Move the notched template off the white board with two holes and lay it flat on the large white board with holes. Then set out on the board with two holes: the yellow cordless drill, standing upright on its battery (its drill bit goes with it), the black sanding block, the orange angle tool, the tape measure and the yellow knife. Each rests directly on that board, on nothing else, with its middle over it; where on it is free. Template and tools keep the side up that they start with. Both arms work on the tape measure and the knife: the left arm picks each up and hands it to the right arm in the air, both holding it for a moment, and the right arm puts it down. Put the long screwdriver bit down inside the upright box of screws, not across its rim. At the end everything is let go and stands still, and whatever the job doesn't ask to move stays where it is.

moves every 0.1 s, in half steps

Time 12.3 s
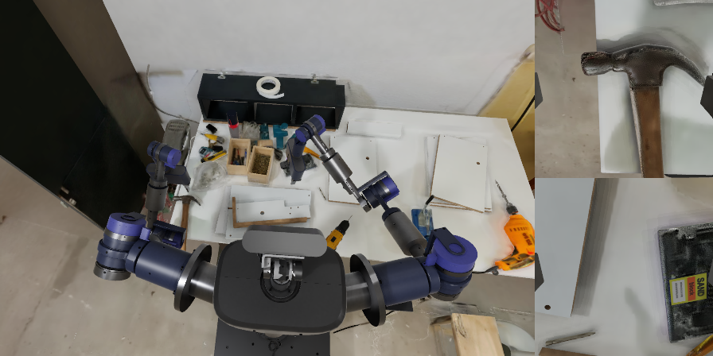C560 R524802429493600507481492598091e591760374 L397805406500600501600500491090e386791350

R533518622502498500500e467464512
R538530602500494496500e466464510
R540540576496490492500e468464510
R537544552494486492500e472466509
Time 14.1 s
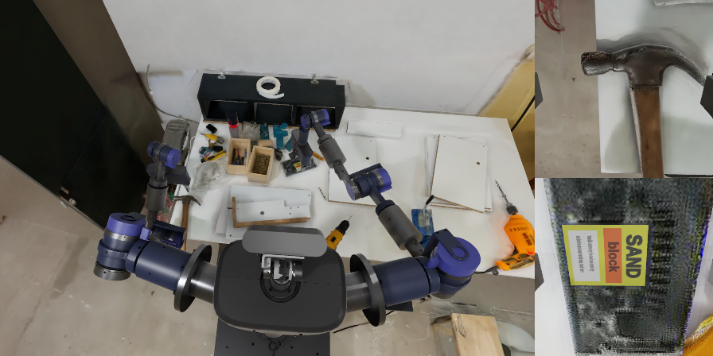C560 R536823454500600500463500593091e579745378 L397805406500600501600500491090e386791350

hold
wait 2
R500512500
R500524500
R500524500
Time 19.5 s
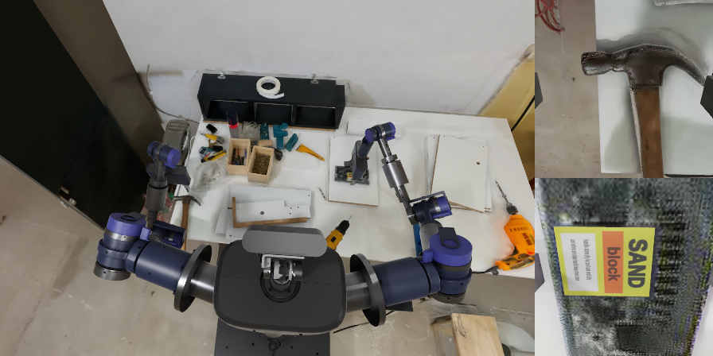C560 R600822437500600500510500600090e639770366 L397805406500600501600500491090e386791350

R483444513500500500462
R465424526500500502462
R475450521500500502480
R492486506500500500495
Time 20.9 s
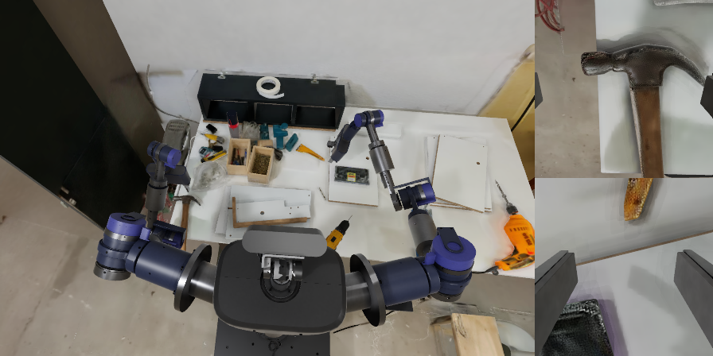C560 R573816461481597511537497593053e622762376 L397805406500600501600500491090e386791350

R388514578507532526500e433482516
R411512557505526520500e447484513
R444506533503516512500e466490506
R479504511500506506500e486496503
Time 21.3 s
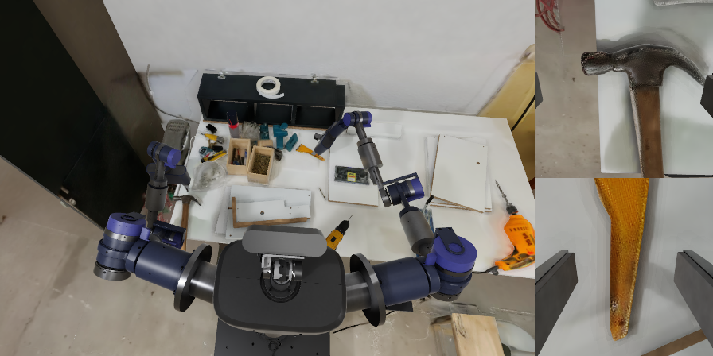C560 R557818472471594518552499586053e612759378 L397805406500600501600500491090e386791350

R494500502
hold
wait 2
R492518504e490498501
R477554511e474496501
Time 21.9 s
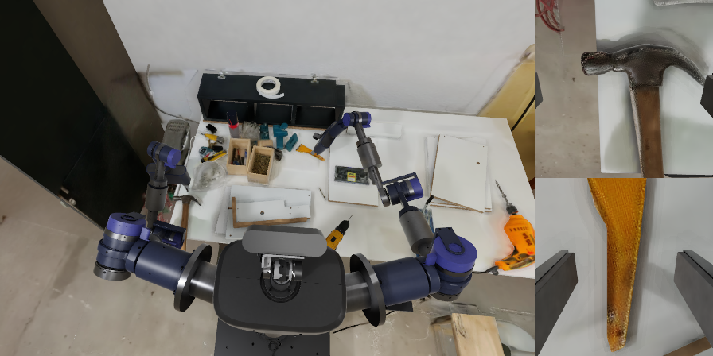C560 R556821473470594519553500585053e611759378 L397805406500600501600500491090e386791350

R472560509500502500500e470496502
R484530501e482498501
R494504500
hold
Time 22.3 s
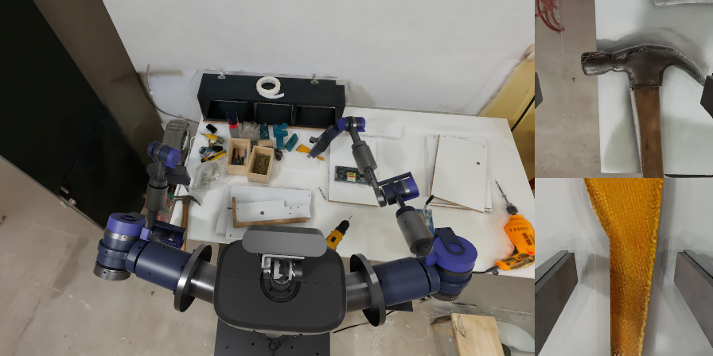C560 R553827473470594518553500585053e608759378 L397805406500600501600500491090e386791350

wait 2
R500502500
R500504500
R500506500
R500504500
R500504500
R500504500
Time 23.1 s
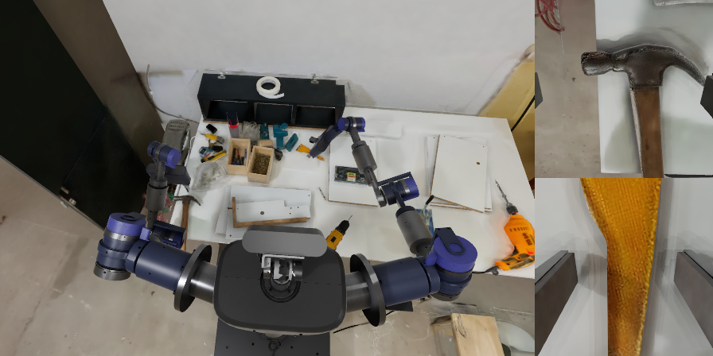C560 R553828474470594519553500585053e608759378 L397805406500600501600500491090e386791350

R500506500
R500504500
R500504500e486502497
R500504500e486502497
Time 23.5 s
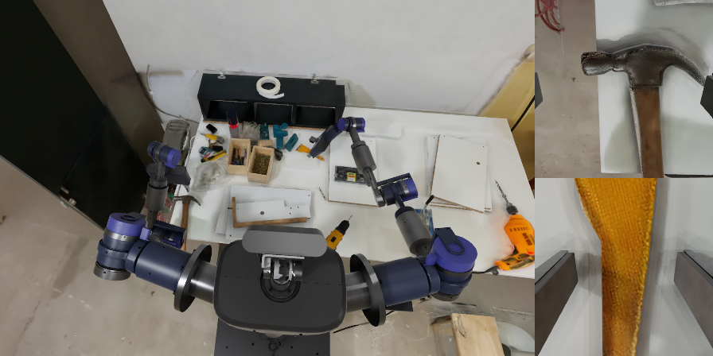C560 R553828474471594519553499585053e606759377 L397805406500600501600500491090e386791350

R498506498
R498504498
R498504500
R500504500
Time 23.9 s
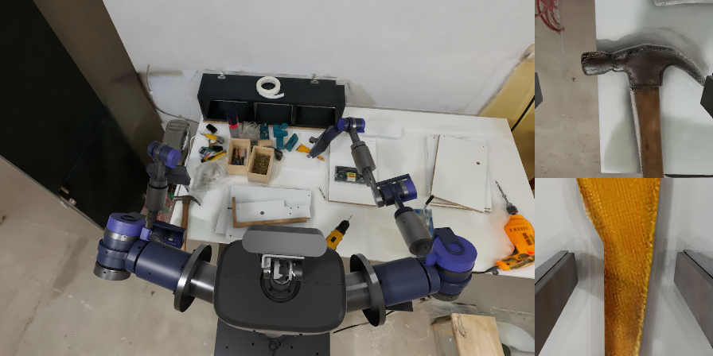C560 R553829474470594519553500585053e606759377 L397805406500600501600500491090e386791350

R500500500
hold
R500500500
R502500500
R500498500
R500498498
R500498500500500500460
R502500500500500500460
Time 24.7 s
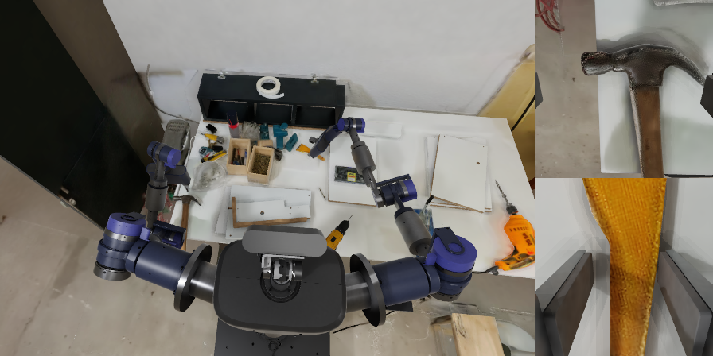C560 R553829474470593519553500585033e606760377 L397805406500600501600500491090e386791350

R500498500500500500477
R500498500500500500481
R500500500500500500481
R500500500500500500481
R500484500
R500470500
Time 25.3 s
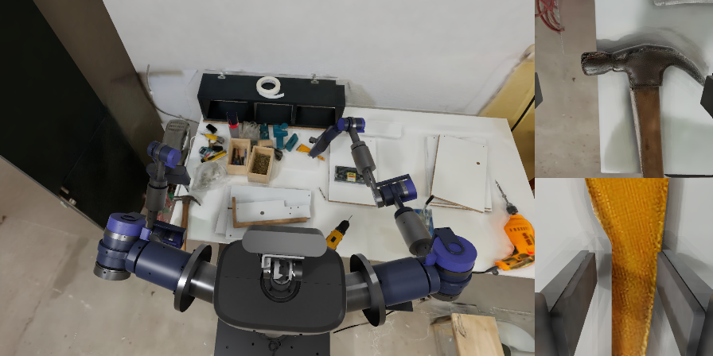C560 R552827473470594518553500585032e606759377 L397805406500600501600500491090e386791350

R520444495500484500490
R542424490500470500490
R530450496500482500490
R510486501
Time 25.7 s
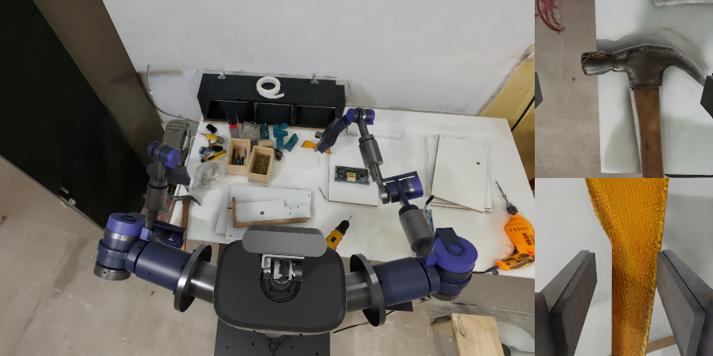C560 R558816473468594515541500591032e610757379 L397805406500600501600500491090e386791350

R500498500
Re494506494
hold
hold
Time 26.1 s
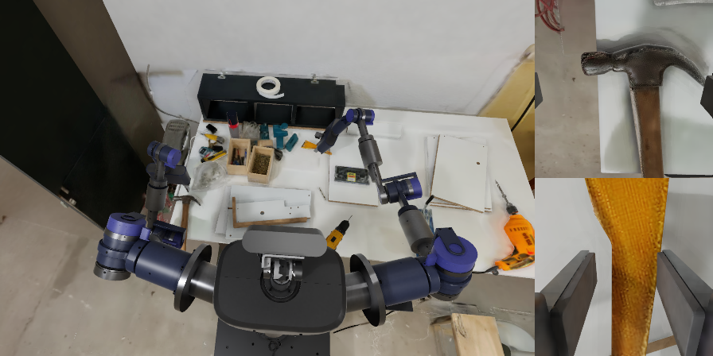C560 R558817472468594514541500591032e610757379 L397805406500600501600500491090e386791350

hold
hold
hold
hold
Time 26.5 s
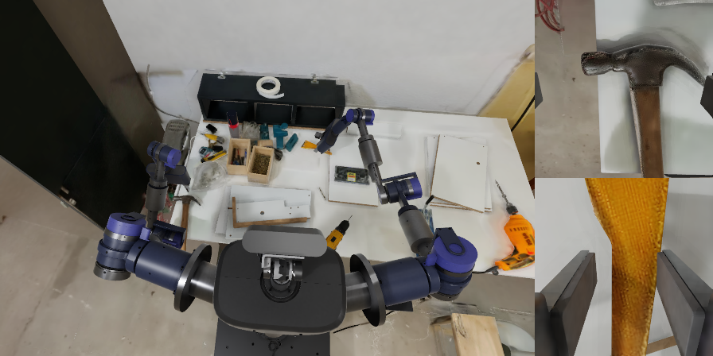C560 R558817472469594514541500591032e610757379 L397805406500600501600500491090e386791350

hold
R528502498500498500490e520506497
R596506489500488500490e574516490
R671508471500478500490e631524479
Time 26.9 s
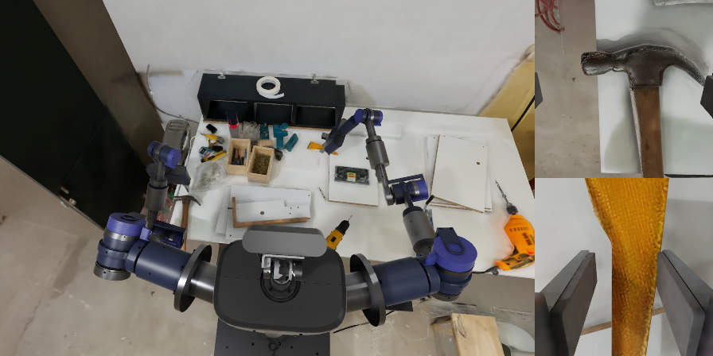C560 R571816470467593512534500594032e619759378 L397805406500600501600500491090e386791350

R706508451500474500490e658522465
R687504438500474498490e648514458
R626502451500482498490e598506469
R555500479500494498490e541500486
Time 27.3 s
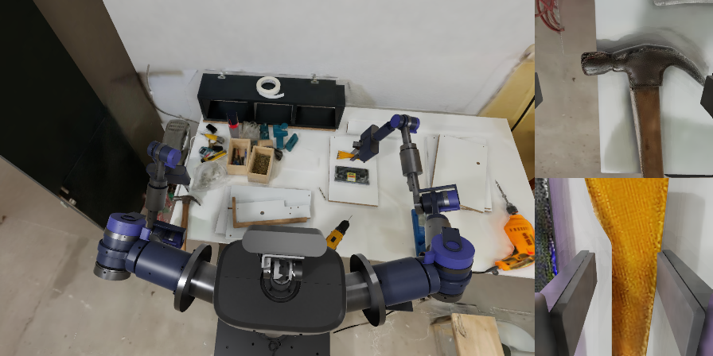C560 R602818460466594507519499598032e644762371 L397805406500600501600500491090e386791350

R512500497
hold
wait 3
R500512500
R500524500
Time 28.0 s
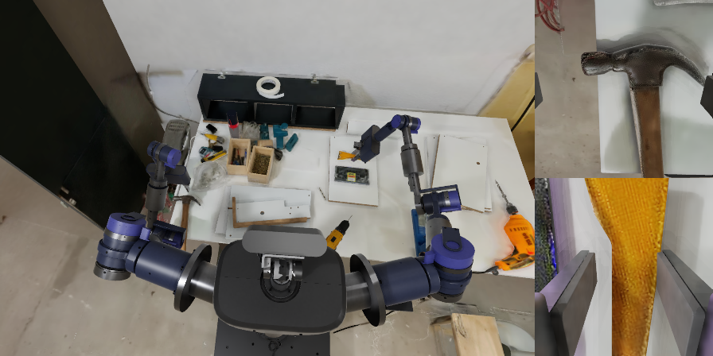C560 R603818460466594508519499598031e645762371 L397805406500600501600500491090e386791350

R500528500
R500524498
R500516500
R500512500
